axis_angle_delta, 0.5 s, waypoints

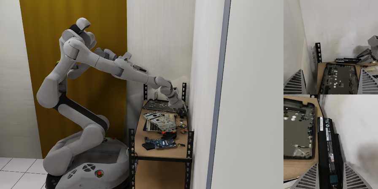R 705 101 30, 37 53 -77, 93 -28 25, 50. L 391 335 262, 91 -9 -41, -10 -99 -1, 118. Camera 603 -1764 845, -10 93 -34, 99 11 0

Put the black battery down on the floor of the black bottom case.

right position: -0.3 0.1 -0.5; rotation: 0.19 0.97 0.13 0.5; gripper: 5.2
left position: 0.0 0.0 0.0; gripper: 12.0
